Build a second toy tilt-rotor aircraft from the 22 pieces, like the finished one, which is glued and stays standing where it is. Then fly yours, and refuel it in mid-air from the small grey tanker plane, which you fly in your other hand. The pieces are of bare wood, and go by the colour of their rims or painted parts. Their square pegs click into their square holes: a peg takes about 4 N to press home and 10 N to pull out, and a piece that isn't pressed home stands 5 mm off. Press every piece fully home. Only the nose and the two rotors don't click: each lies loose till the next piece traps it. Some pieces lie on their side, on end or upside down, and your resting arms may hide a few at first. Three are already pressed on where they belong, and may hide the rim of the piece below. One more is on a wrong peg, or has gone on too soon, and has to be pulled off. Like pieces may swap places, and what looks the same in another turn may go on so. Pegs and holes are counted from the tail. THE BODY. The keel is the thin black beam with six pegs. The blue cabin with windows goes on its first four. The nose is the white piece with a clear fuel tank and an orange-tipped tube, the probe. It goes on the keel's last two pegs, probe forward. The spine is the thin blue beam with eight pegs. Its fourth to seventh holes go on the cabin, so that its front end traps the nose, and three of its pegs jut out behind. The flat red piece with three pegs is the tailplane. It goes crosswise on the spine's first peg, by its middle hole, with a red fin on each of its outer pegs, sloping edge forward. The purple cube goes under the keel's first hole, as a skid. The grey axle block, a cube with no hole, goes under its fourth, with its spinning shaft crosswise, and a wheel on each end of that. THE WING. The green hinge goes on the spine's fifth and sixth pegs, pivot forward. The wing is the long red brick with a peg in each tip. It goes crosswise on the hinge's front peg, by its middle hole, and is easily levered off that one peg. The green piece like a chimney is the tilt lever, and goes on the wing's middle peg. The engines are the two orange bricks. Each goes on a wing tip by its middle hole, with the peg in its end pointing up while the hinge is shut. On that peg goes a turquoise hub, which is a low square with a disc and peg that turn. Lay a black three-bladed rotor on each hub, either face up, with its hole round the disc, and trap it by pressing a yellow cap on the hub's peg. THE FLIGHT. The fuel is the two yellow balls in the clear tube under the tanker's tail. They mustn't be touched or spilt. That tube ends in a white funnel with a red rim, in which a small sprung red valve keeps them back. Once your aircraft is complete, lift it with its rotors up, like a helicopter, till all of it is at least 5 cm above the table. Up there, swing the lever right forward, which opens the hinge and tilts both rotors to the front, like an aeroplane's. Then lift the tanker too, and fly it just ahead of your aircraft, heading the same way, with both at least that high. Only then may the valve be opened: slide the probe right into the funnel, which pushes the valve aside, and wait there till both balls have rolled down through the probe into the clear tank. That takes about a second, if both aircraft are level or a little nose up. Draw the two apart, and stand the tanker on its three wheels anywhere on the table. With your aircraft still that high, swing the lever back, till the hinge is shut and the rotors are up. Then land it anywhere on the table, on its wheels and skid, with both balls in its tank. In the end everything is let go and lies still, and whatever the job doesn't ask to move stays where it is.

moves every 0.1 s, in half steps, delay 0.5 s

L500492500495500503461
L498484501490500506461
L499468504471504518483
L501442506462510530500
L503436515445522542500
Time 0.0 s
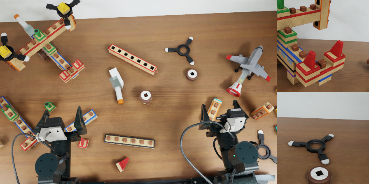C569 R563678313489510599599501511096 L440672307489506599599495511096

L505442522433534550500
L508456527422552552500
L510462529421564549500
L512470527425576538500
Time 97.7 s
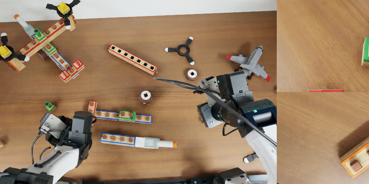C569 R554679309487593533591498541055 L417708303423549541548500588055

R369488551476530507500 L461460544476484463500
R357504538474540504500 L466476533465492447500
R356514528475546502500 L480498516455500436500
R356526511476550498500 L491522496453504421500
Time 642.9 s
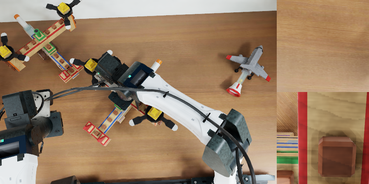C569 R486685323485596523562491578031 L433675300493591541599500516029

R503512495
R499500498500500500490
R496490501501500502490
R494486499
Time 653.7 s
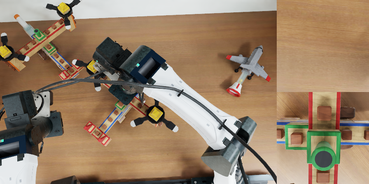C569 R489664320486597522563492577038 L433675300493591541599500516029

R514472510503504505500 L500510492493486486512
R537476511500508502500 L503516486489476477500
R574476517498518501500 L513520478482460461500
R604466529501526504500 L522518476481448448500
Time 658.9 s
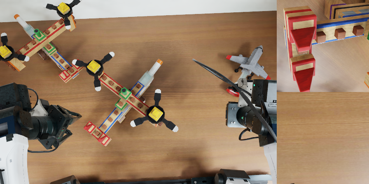C569 R573675306501591542600500498038 L452668296541588525561453564053

L550576506556590542500
L548566505556582540500
L546558505557574538500
L536552504548560534500
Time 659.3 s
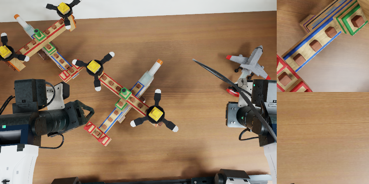C569 R573675306501591542600500498038 L460666301539585535587454516053

L526550502538548530500
L515546506527532523500
L509542506519522517500
L506526508516512512500
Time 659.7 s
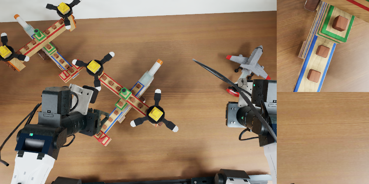C569 R573675306501591542600500498038 L470675305541580544590474464053

L506514508513508507500
L503514503507506506500
L502516499503504505500
L501518494501504504500
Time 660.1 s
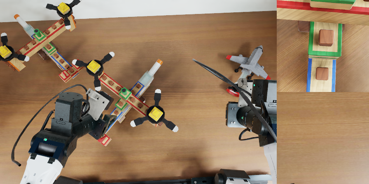C569 R573675306501591542600500498038 L475680307543575551581493442053

L501518494
L503518495
L503518495
L501514494
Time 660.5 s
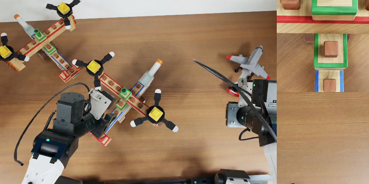C569 R573675306501591542600500498038 L476680309543573554579499439053

L500506498
hold
hold
hold
hold
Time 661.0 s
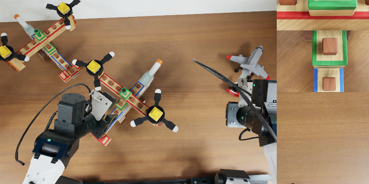C569 R573675306501591542600500498038 L476682308542573554579500438053

L503520495496500501500
L504540491489502502500
L508566492487502503500
L511580498487502503500
L511572505491500502500
L510556511
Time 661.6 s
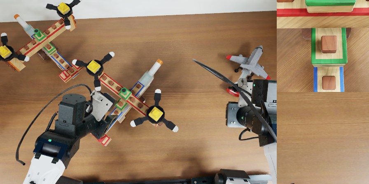C569 R573675306501591542600500498038 L476683308542573554578501438053

L507538514498496500500
L505532514499496498500
L504530509
L505530505
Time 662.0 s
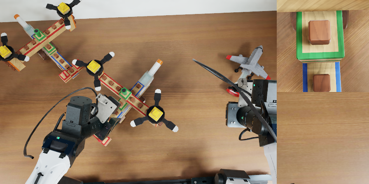C569 R573675306501591542600500498038 L478694308542576550577500436053

L505528503
L503526503496496499500
L503514507500496498500
L502502509503496497500
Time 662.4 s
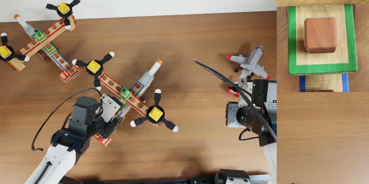C569 R573675306501591542600500498038 L479700311542575551576501436053

L501498506
hold
L498504500496496499500
L500504500497496497500
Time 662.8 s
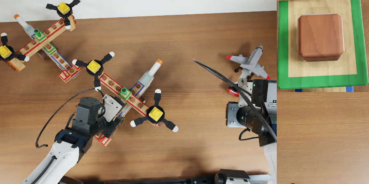C569 R573675306501591542600500498038 L480703312542574552576501435053

L500504500497496497500
hold
hold
hold
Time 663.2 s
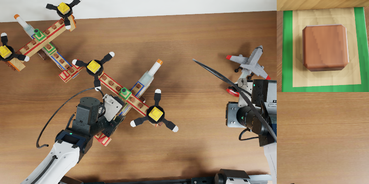C569 R573675306501591542600500498038 L481702313543573553576502436053

L500500500498500500460
L500500500500500500460
L500500502500500500468
L500500500500500500469
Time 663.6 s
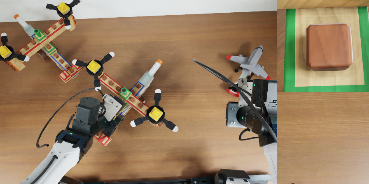C569 R573675306501591542600500498038 L481702313543573553577501437053

L500500500500500500469
L500500500500500500469
hold
hold
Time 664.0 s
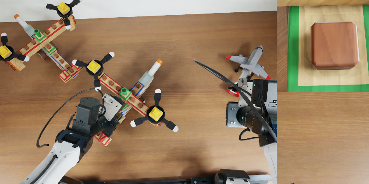C569 R573675306501591542600500498038 L480703313542573553578500437032

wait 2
R495496505500496500500 L501488504502500499490
R489490512500492500500 L503476507507500497490
R467474525501476502500 L504462509507500497490
R448454539505462505500 L504446511509500498490
R416432550508444510500 L502424517511500496490
R397424554509432512500 L504404526514500495490
R380420548513422515500 L503404531513506497490
R373420540512416517500 L503404538513510497490
R368420529514414518500 L503410540513522499490
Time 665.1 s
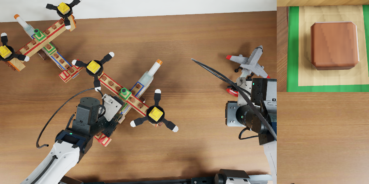C569 R572674308499591541600500502038 L480702313542574553578500438032

R363420523516412520500 L504414542515530499490
R359422512517412523500 L506418543517542498490
R359422504517412523500 L509422539517550496490
R360424494519412525500 L513424534518556492490
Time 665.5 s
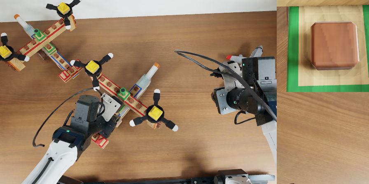C569 R557665317481590540594505534038 L478700310538580546579499438032

R359424487520412527500 L515424530519558488490
R362428476520414529500 L518422527521560482490
R364428468520416529500 L521422525520560476490
R380436461518424529500 L522418528524560469490
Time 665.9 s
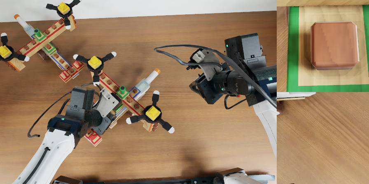C569 R535653322456585530567509574038 L474698310537587533570498429032

R395444459516432528500 L524414530527558463490
R414470455509444525500 L525406535530554458490
R425492452504454519500 L527402535533550454490
R439500463503470515500 L529404534534546452490
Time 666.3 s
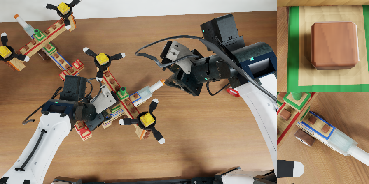C569 R517645321439578516535508594038 L472696310540589521555495416032

R450504476503480513500 L532406530534540452490
R466504488500490508500 L535412527533532454490
R477496493500494508500 L535416525531526456490
R483494492499496506500 L536420521528520459490
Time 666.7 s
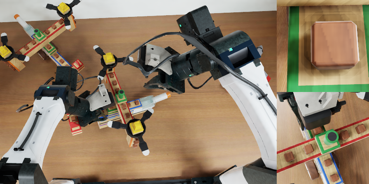C569 R501640315429570498501503600038 L469693309550587506531489406032

R486496489495496505500 L537424519524514460490
R489498487495496503500 L536428521521510462490
R489496487495496503500 L534430522521504464490
R489496485495496503500 L533432526518502465490
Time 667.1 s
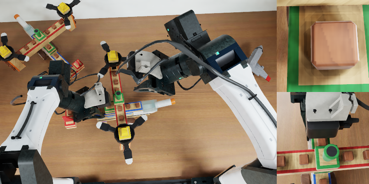C569 R496641315426567497495499600038 L469690309556583501516491402032

R489496487495496503500 L531432524518500467490
R491498488495496503500 L531432526518500467490
R494498492 L531432526518500467490
R497498495 L532438522516498467490
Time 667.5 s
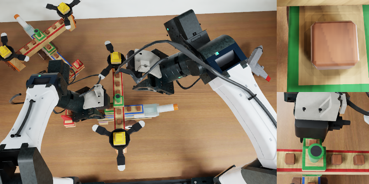C569 R496640316425567498495498600038 L469689308559580499508493401032

R499500498 L530448511511500470490
L528460503506500475490
L524466504505500479490
L520472503506498483490
